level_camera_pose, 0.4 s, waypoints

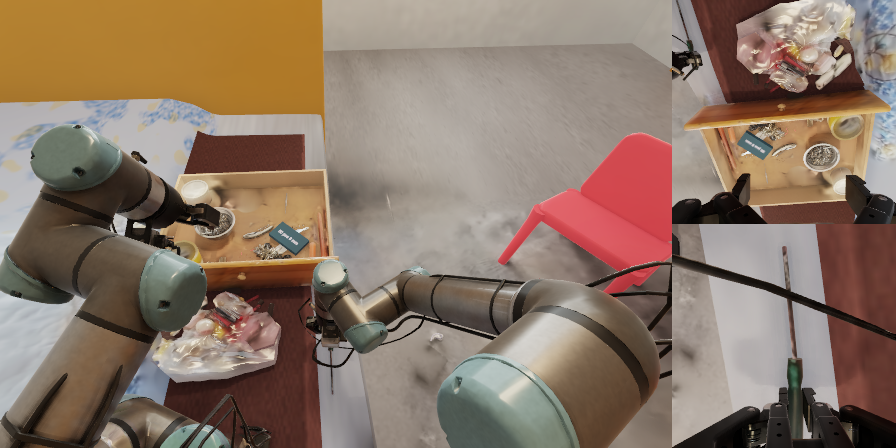R -6 915 373, 0 100 0, -100 0 4, 17. L -285 514 434, 0 89 45, -100 -2 4, 87. Camera 1327, 1 76 65, 100 -1 0
R498729343500600500400500504017 L429628359500589545400498504087

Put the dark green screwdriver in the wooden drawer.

R496698351493600505403492525000
